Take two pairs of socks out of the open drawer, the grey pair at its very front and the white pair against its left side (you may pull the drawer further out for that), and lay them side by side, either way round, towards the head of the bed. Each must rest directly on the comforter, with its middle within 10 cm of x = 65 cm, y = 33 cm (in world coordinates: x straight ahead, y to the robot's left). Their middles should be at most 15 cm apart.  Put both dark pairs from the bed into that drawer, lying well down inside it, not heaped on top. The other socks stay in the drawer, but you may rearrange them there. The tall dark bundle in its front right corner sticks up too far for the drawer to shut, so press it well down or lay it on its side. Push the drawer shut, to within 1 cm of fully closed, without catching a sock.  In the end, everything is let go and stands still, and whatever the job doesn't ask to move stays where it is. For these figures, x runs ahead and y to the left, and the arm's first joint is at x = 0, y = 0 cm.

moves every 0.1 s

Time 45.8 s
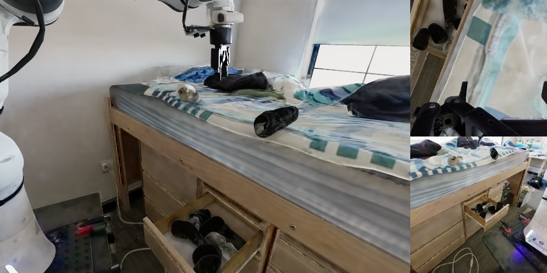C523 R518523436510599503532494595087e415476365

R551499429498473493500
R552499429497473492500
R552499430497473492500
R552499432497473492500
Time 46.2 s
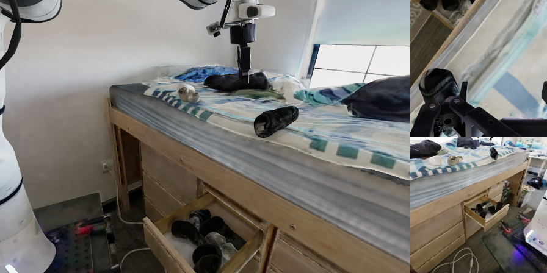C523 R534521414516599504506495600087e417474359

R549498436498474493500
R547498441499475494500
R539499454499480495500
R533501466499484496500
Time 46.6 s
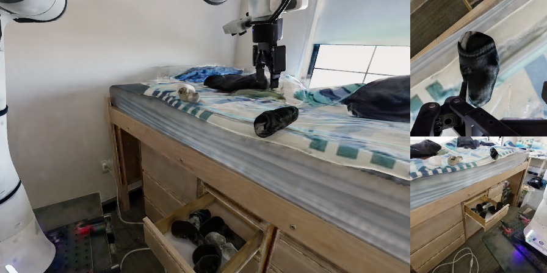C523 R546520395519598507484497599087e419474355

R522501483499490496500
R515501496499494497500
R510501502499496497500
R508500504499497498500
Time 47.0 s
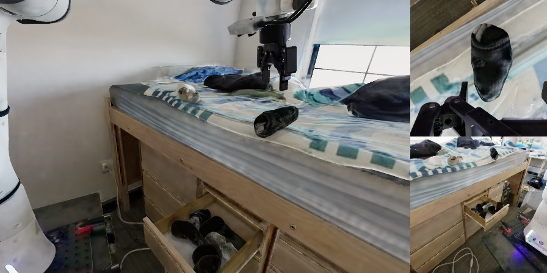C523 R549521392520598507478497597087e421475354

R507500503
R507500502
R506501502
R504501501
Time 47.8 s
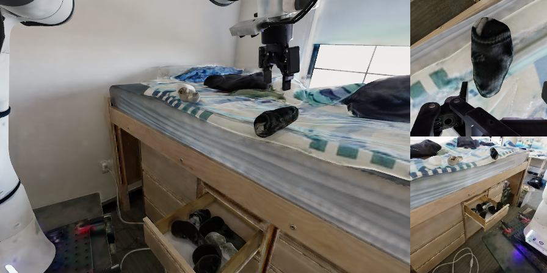C523 R551520392522597507476499597087e422476355

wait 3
R500514499499501504500
R501527498498502508500
R502544497496502513500
R504554496494502516500
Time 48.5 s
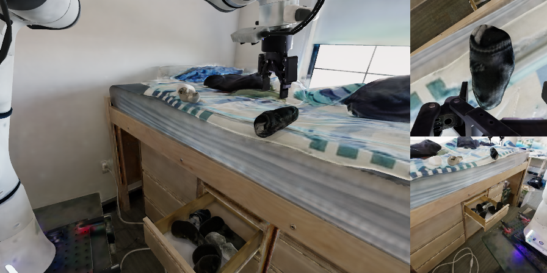C523 R550528393515599506477498597087e425477357

R507555496495502512500
R508553497496501508500
R506544498498501505500
R504535500
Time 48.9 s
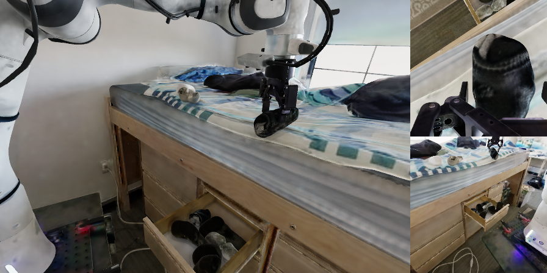C523 R552544392506600501479500598087e431483361

R501521500501500501460
R499512499501500500460
R497504499502500500460
R496501499502500500460
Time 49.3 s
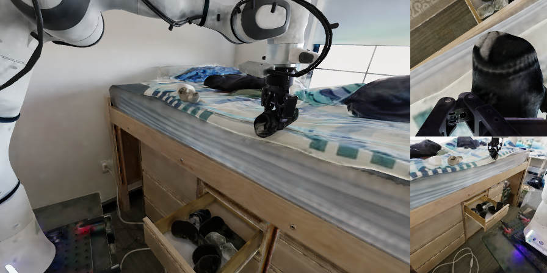C523 R553547392506600501479501598060e432484362

R495499499502500501460
R494499499501500501460
R494500498501500501460
R494499499501500501460
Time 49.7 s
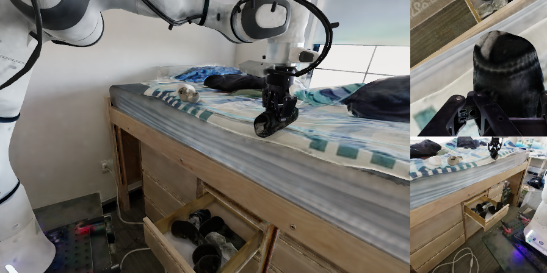C523 R554547392506600501479500598049e432483361

R494487499502500498460
R494475499503500496490
R494465498504500494490
R492460498504500493490
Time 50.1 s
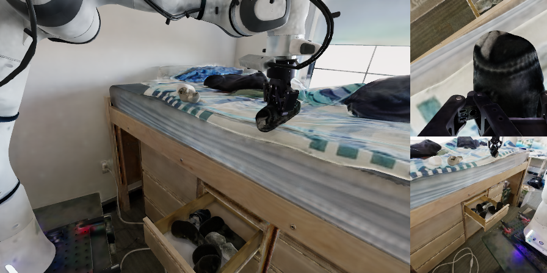C523 R554541392510599504479499598049e431482360

R492471497502500495490
R491485497
R492496497
R493503498
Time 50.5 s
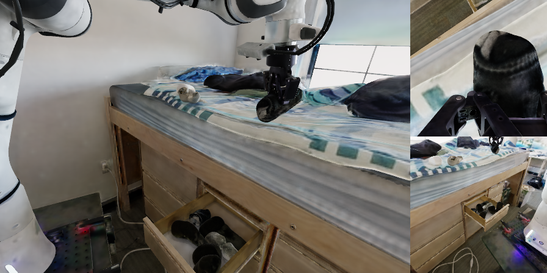C523 R553535392514599506478497598049e428480358

R495504498
R495502497
R495500497
R495498498
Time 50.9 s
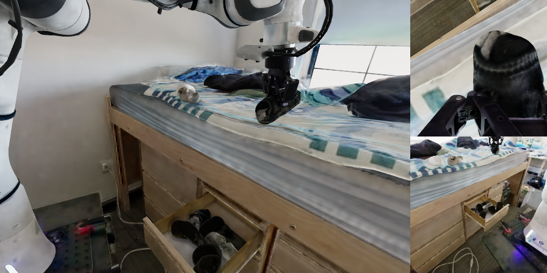C523 R553536392514599504477499597049e427479358

R496498499
R498498499
hold
hold
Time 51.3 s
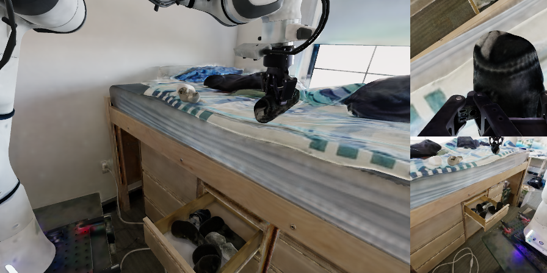C523 R552535392514599505478498598049e426478357

R502501501
R502501501
R502501501
R502501500
R502501500
R502501500
R502501500
R487500496498501504490
R471500492497503509490
R446501485498508509490
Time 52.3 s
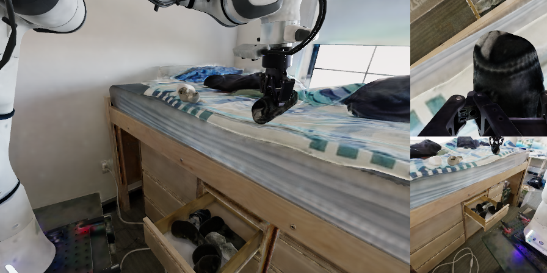C523 R549536391511599503481499598049e424477356

R426499480500513507490
R413503478502516504490
R405507477504516503490
R408524482505517501490
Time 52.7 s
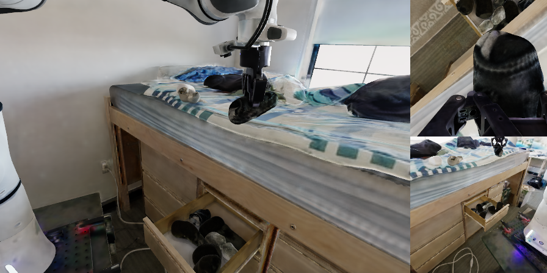C523 R530537386507600500497501600049e412471348

R414540487505517501490
R425560494504520501490
R436573500503522502490
R449581504502523502490
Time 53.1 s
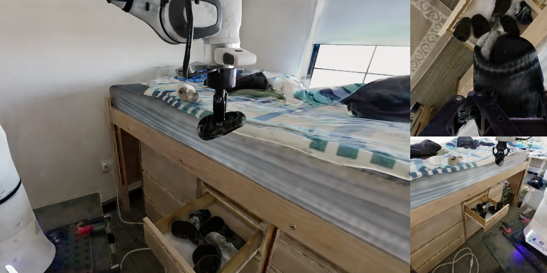C523 R511553386506600501517498598049e398467338

R460584507501522502490
R468584508501522502490
R473584508501522502490
R477584508500522502490
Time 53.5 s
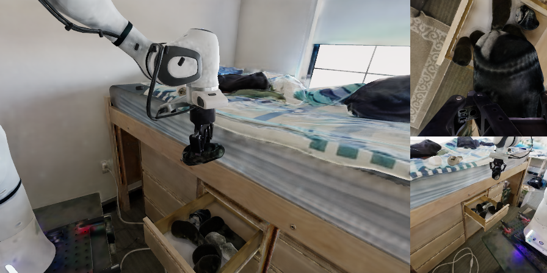C523 R501579390505600500538498593049e399467340

R479585509500523503490
R480585510501523503490
R481585512501523504490
R482586512501524504490
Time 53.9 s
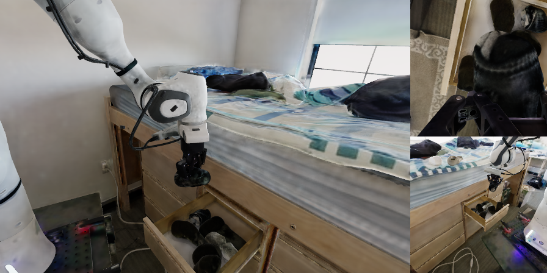C523 R494601393503600500554499584049e406469347

R483587512501524504490
R487587510499519504490
R491587507498515504490
R497585504497510504490
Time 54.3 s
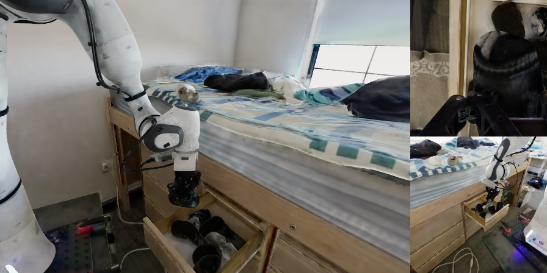C523 R487629396500600499569501572049e420477362

R503585503496507505490
R508582502496505505490
R511581502496504505490
R512573501496503505490
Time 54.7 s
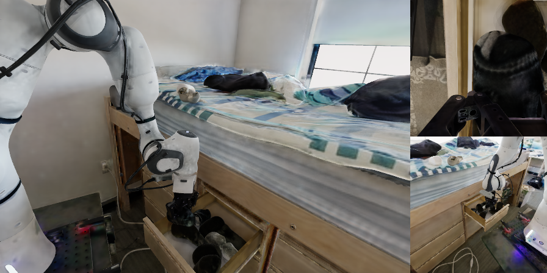C523 R485651396495600494571508570049e432490374

R511566501496502506490
R510559501495502506490
R509554502495503507490
R506549501496503506490
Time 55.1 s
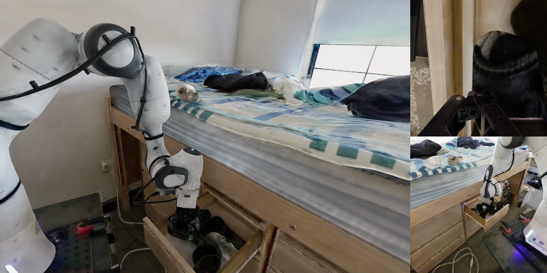C523 R486668395491599489570514570049e440503381

R504545500498503505490
R502541498499503503490
R501538497500503502490
R503527498501503502490
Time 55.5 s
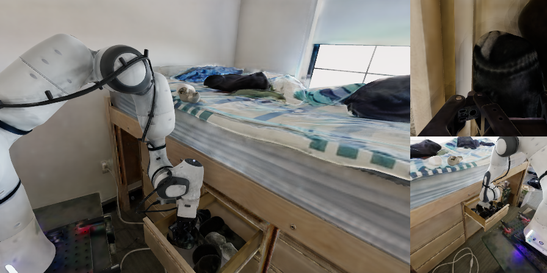C523 R485679394489598487570518570049e444512385

R505518499501503501490
R506509500501503501515
R507504501501503501515
R506503501501503501515
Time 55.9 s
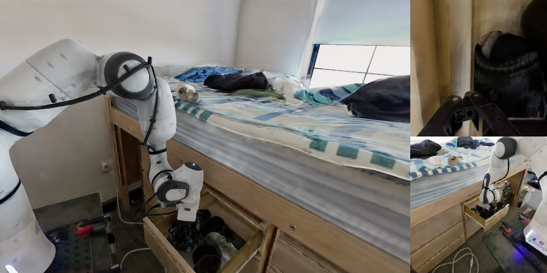C523 R485681394489598487570517569059e446515385

R505503500501503501510
R503503499
R501503498
R500502499
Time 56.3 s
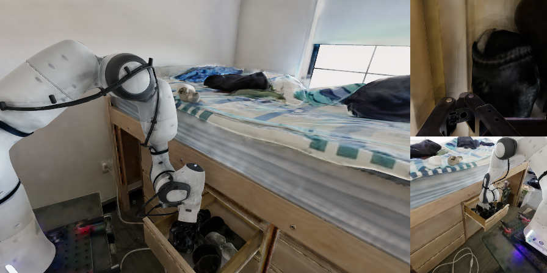C523 R487682394488599488572517567064e446516385

hold
hold
hold
hold
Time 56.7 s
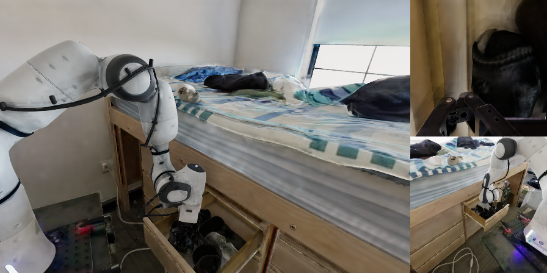C523 R486682394487598488571517568064e447516385

R499483499
R499468499
R501446498502500498500
R502427494504500496500
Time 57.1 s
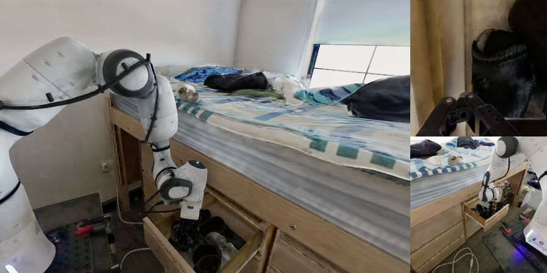C523 R488677396488599489571516568064e445512383

R505422485505500494490
R506423478506500494490
R515439465505500495482
R524455456504500495490
